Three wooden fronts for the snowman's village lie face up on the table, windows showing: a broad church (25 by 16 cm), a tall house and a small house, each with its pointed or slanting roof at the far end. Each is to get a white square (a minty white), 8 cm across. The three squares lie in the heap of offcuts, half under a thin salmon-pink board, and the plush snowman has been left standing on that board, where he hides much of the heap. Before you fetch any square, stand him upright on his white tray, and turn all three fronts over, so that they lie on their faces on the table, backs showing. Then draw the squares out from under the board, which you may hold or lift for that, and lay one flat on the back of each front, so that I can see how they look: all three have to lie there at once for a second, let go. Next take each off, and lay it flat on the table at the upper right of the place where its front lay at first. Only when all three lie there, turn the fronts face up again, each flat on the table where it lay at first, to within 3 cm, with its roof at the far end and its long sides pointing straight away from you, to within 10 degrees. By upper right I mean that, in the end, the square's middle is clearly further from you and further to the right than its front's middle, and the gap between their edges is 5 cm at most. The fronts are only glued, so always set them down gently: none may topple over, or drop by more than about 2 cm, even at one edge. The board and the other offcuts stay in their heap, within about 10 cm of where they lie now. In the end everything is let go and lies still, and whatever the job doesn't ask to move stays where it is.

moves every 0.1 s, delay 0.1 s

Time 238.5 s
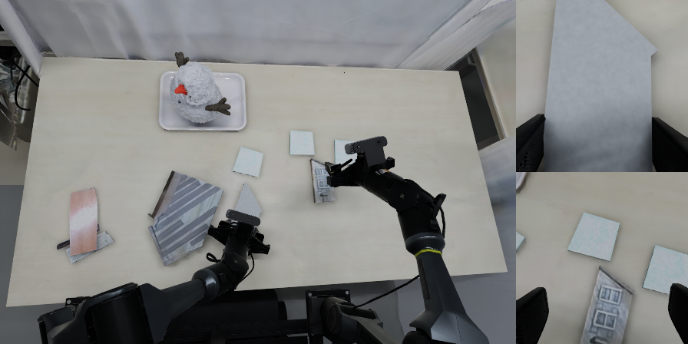C573 R580675305483582555595499530083 L521718267517587547595499468071

hold
hold
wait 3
L500493500
L500487500
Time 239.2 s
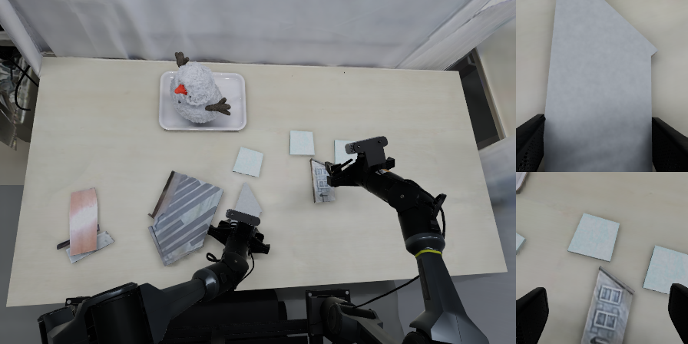C573 R580674305483582556595499530083 L521718267516587547595500468071

R492499498496504505500 L498470503498497496490
R484497497493508510500 L498454506495494492490
R467493494486517521500 L496444513488487483490
R454490491480523528500 L493442518483481476490
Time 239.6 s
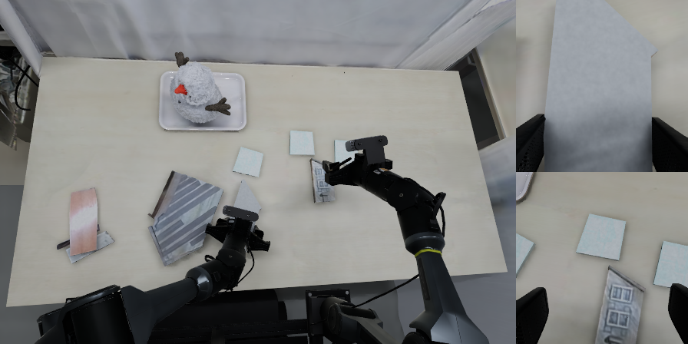C573 R577673304480582553597508522083 L520709268518588544596494473071

R444489489475528535506 L493448520479478471490
R440490488473530538506 L496454520479478468490
R438491488471532539506 L500458520480479467490
R436490488471532540500 L500459520481479468490
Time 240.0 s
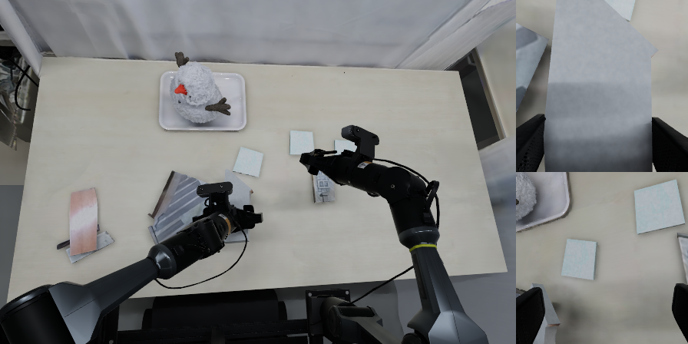C573 R559668301463584541588546485089 L515694275533589530593464506071

R436489489471532541500 L498459522480477467490
R436488490471532541500 L496457524479476466490
R437489490471531540505 L494454525477473464490
R439490490471531539505 L492452526475472462490
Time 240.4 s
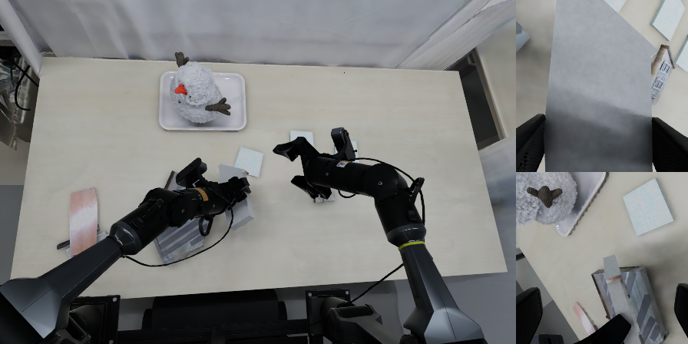C573 R538663297441573534547566441093 L514682283557579522567439542071

R452493494477526531500 L491451526473471461490
R465494496483520523500 L490450526473471461490
R482496499491512513500 L493459520478477468490
R492498500496506506500 L495467514483482475490
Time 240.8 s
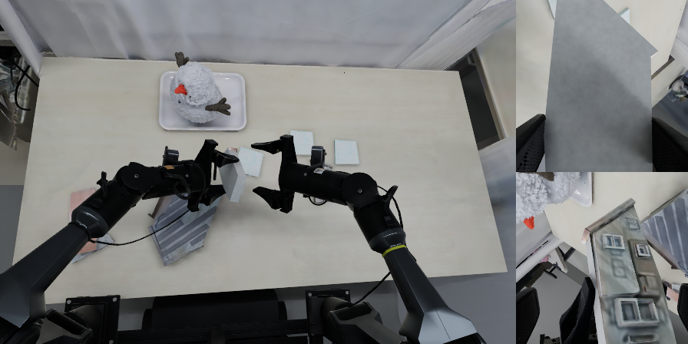C573 R523660294428560535507556418096 L510667294578557527519438576071

R498500501 L498480506490490485490
L500488500494496492490
R500502500 L501493497498499497490
R500502500 L502495496
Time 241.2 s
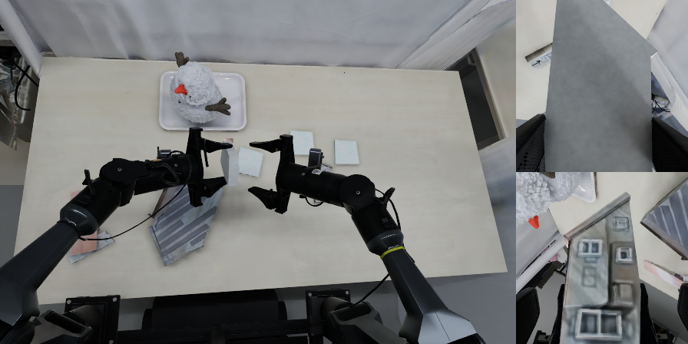C573 R522659295427558536502555416096 L509662297582547531500445584071

R500502499 L501495497
R500502499 L501495497
L501496497
L501498498
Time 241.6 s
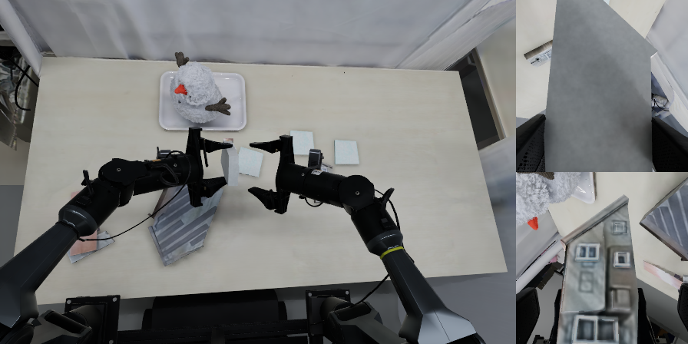C573 R522660295427558536502554416096 L509661297583547532499445584071

hold
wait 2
R494505505
R489509509500499500500
R480517517499498501500
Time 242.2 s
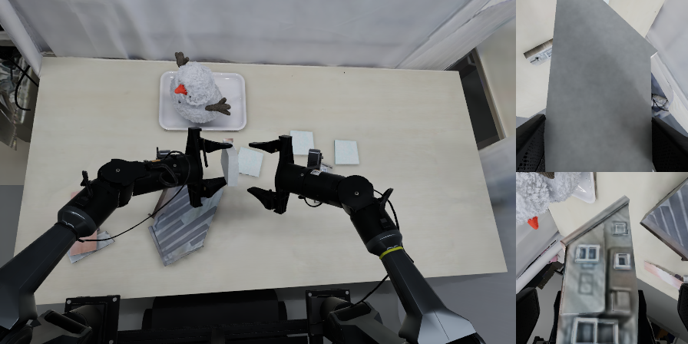C573 R521660295427558536502555416096 L509661297583546532499445584071

R474523524
R473523523
R475520520500500501500
R481515514
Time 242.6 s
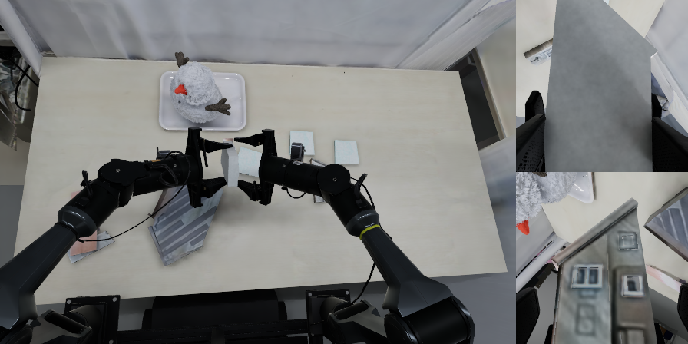C573 R513667300426558534502554416096 L509661297583546532499445584071

R486511511
R492506507500499500491
R495503505500499500491
R498501504
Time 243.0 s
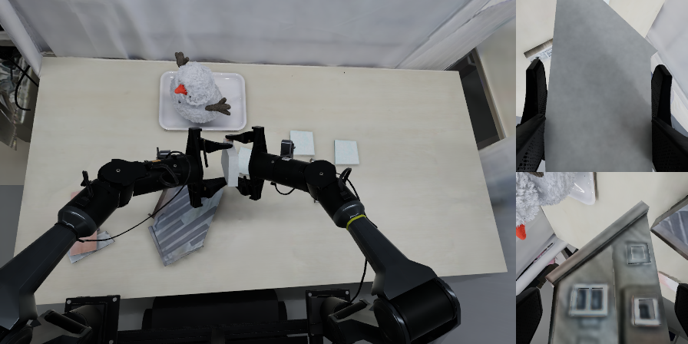C573 R509670303426557535502554416090 L509661296583546532499445584071

R498502502
R498502502
R499502502
R499502501500500500492
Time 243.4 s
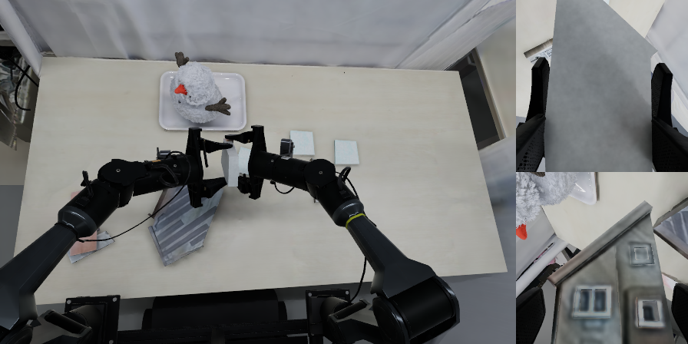C573 R509670304426557535502554416088 L509661296583546532499445584071

R499501500500500500492
hold
hold
hold
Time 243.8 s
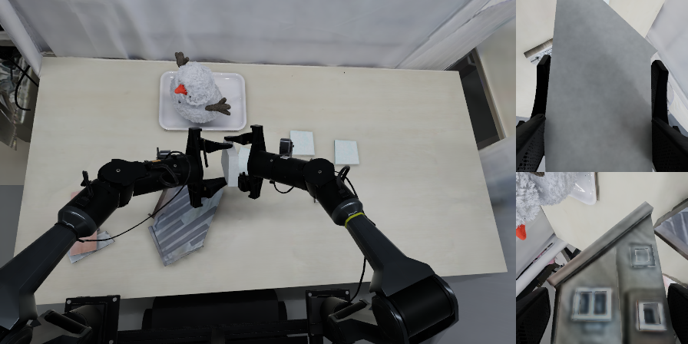C573 R508671304426557535502554416080 L509661296583546532499445584071

hold
R500500500500500500460
R500500500500500500460
R501500501500500500460
R501500501500500500460
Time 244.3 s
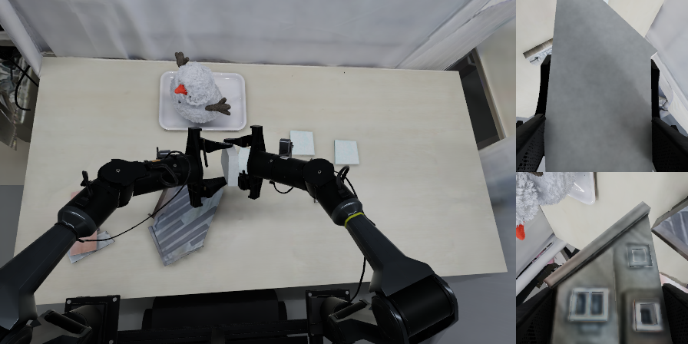C573 R508671304426557534502554416071 L509661297583546532498445584071

R501500501500500500460
hold
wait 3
L500500499499500500522
L500500499499500500522
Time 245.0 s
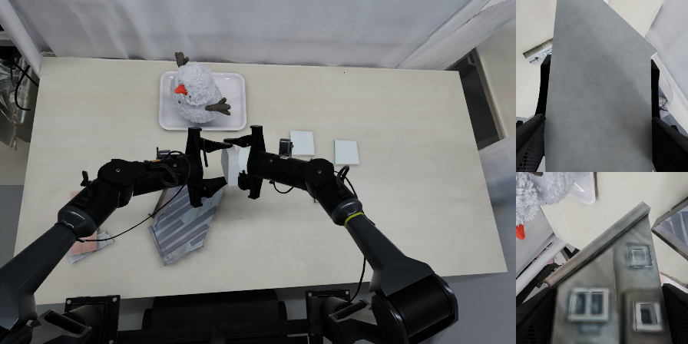C573 R508671304426557534502554416071 L509661297583546532498445584072

L500501500499500499518
R499498499
R499497499
R500497499 L499502501
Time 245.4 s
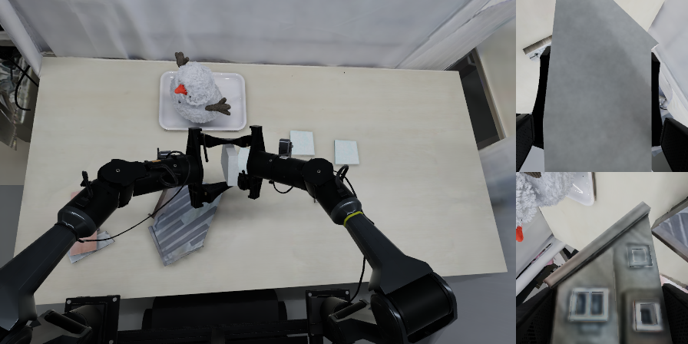C573 R508672304426558534502553415071 L509660296583546531498446584092

R500497500 L499502501
R500497500 L499502501
R500498499 L499502501
L492498498
